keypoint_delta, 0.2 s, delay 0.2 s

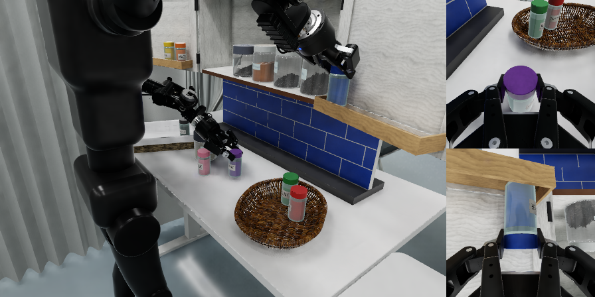R 258 119 684, 66 60 45, -57 0 82, 44. L 42 435 924, 69 50 -51, -60 0 -80, 44. Camera 519, 0 41 91, 100 0 0

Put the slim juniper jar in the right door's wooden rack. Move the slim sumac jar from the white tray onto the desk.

R500512500507502488489501513 L501511497487500485510500514
